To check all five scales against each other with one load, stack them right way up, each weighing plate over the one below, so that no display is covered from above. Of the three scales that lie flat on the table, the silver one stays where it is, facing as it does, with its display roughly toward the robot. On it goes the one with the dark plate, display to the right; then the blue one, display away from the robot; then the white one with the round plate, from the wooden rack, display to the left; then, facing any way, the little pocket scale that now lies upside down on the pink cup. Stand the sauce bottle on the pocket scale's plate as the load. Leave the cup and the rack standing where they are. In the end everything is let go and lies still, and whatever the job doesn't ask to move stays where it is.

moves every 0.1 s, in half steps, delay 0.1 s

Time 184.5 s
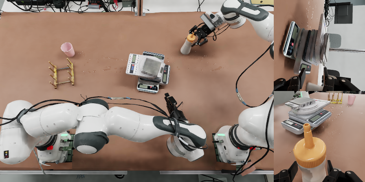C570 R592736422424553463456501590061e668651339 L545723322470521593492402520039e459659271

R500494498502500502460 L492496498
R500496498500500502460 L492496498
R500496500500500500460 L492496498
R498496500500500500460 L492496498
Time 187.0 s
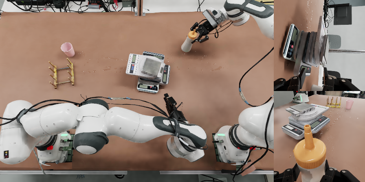C570 R592728422423553464457499590050e669647337 L543723322469520593494402520039e459659270

hold
hold
hold
hold
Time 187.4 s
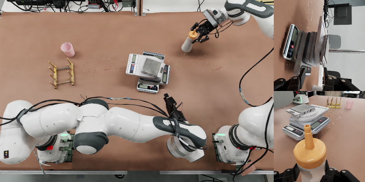C570 R592728421423553464457500590050e669646337 L543723322469521593494402520039e459659270

hold
R500490500
R500482500
R498454498500496498490
R498430496
R490396492502492496490
R484372488504490496490
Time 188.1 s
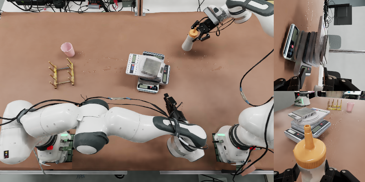C570 R591719420424552462455500589050e668642336 L543723322468521593494402520039e459659270

R466362474504484494490
R452362464504478494490
R430384446506470494490
R412406439506466494490
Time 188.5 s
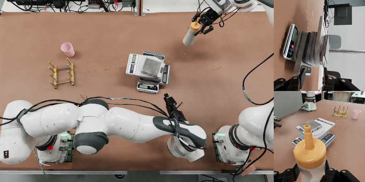C570 R584697413430554454446500584050e664634333 L543723322468521593494402520039e459659270

R394438429504460494490
R385462425504458494490
R383480423502458496490
R385488425502458498490
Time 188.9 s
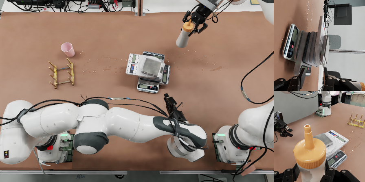C570 R566687398442555440429501570050e655629332 L543723322468520593494402520039e459659270

R388488429502462500490
R390484431502464502490
R388480435502470504490
R386480435500474504490
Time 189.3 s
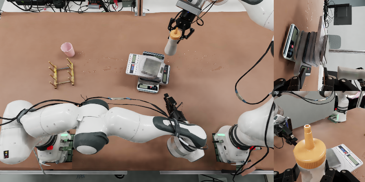C570 R547683382455554429416501554050e644629333 L543723322468520593494402520039e459659270

R390490441500480504490
R394498445500484504490
R412526465500490506490
R426552480500494506490
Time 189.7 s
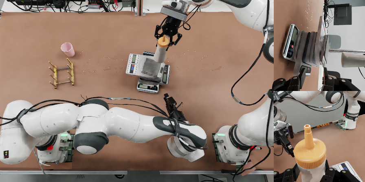C570 R532681368463554424410501544050e637629333 L543723322468520593494402520039e459659270

R450570498500498506490
R470578510
R484570518
R490556524504498504490
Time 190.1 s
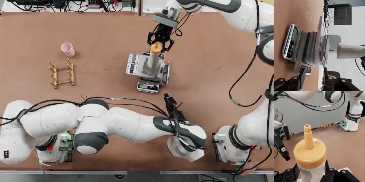C570 R526689365463551422410501543050e634631335 L543723322468520593494402520039e459659270

R492538524506498504490
R492528524506498504490
R490522524508498504490
R490520524508498504490
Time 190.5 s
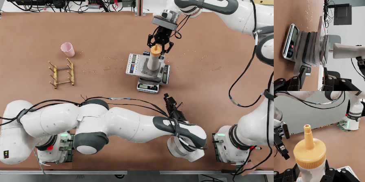C570 R526691365463551422410502543050e634633336 L543723322468520593494402520039e459659270

R490520524508498504490
R490520524508498504490
R490516522506500504490
R490512518
R492506512
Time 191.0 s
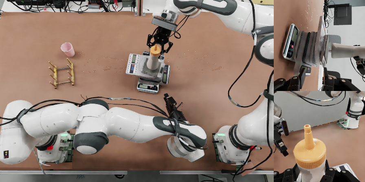C570 R525693367463553424410499543050e633634336 L543723322468520593494402520039e459659270

R496502506
hold
hold
R502496498
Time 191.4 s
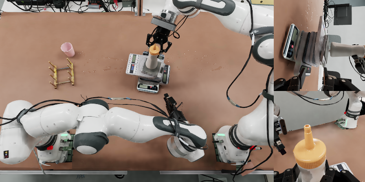C570 R525694368462553424410498543050e632635337 L543723322468520593494402520039e459659270

R504496496
R504498496
R504498496
R504498496
R504498496
R504498496
R504498496
R504498496
R504498496
R502498496
R502498498
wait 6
R502504498
R504508498
R504514498
R504518500
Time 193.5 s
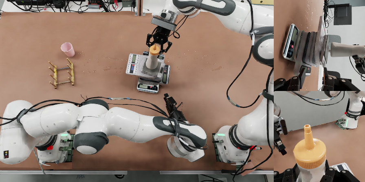C570 R525694367463553423410499543050e633635337 L543723322468520593494402520039e459659270

R502514502
R500512504
R498508504
R496508506
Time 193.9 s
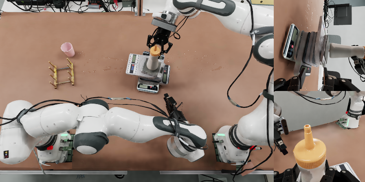C570 R526695367464552423409500542050e633635337 L543723322468520593494402520039e459659270

R496512506
R496516506
R496520504
R496522504
R494518504502500502535
R494514506502500502535
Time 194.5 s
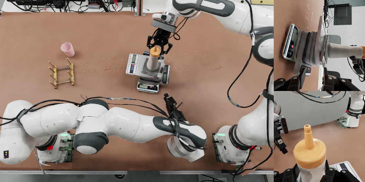C570 R526697367464553423409500542050e633635337 L543723322468520593494402520039e459659270

R494510506502500502535
R494508506502500502526
R494508506502500502513
R494508506
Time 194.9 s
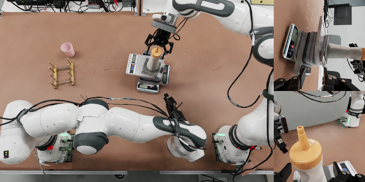C570 R526697367464553423409500542085e633635337 L543723322468520593494402520039e459659270

R494508506
R494508504
R494508504
R496508502
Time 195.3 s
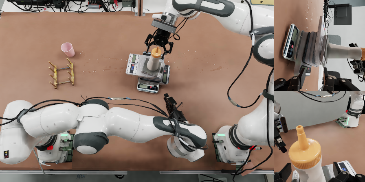C570 R526697367463553424409499542085e633635337 L543723322468520593494402520039e459659270

R496506502
R498504502
hold
hold
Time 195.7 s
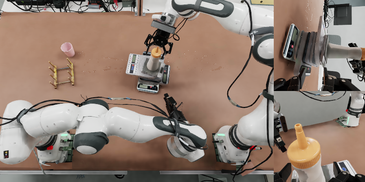C570 R526698367464554424409499542085e633636337 L543723322468520593494402520039e459659270

hold
hold
hold
hold
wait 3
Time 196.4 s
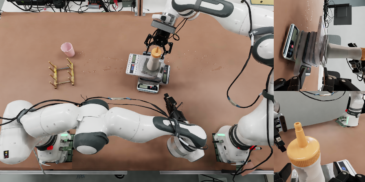C570 R525698368463553424410498543085e633636337 L543723322469520593494402520039e459659270

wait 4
R504496504
R506492510
R514480526
R522468542
R530456562
